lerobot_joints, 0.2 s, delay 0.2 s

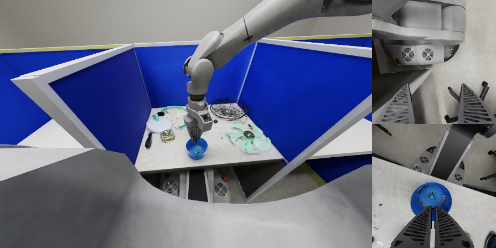R joints 37 -13 -127 -103 1 36 50, 123 16 127, 0 0 -100, -44 90 0, 7. L joints 166 21 -10 -155 73 15 -65, -179 279 -78, 16 0 -99, -99 0 -16, 119. Base. Head 4 42. Camera -241 28 556, 75 7 -66, 6 -100 -3
{"right_j1.pos": 37.3, "right_j2.pos": -13.4, "right_j3.pos": -126.6, "right_j4.pos": -103.4, "right_j5.pos": 1.1, "right_j6.pos": 36.4, "right_j7.pos": 49.7, "right_grip.pos": 6, "left_j1.pos": 165.6, "left_j2.pos": 20.6, "left_j3.pos": -9.6, "left_j4.pos": -155.5, "left_j5.pos": 72.9, "left_j6.pos": 14.7, "left_j7.pos": -64.6, "left_grip.pos": 99, "forward.pos": 0.0, "left.pos": 0.0, "turn_left.pos": 0.0, "pan.pos": 4.3, "tilt.pos": 41.8}

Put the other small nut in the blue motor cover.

{"right_j1.pos": 34.5, "right_j2.pos": -12.6, "right_j3.pos": -127.5, "right_j4.pos": -103.4, "right_j5.pos": -2.2, "right_j6.pos": 34.2, "right_j7.pos": 48.3, "right_grip.pos": 3, "left_j1.pos": 165.6, "left_j2.pos": 20.6, "left_j3.pos": -9.6, "left_j4.pos": -155.5, "left_j5.pos": 72.9, "left_j6.pos": 14.7, "left_j7.pos": -64.6, "left_grip.pos": 99, "forward.pos": 0.0, "left.pos": 0.0, "turn_left.pos": 0.0, "pan.pos": 4.3, "tilt.pos": 41.8}
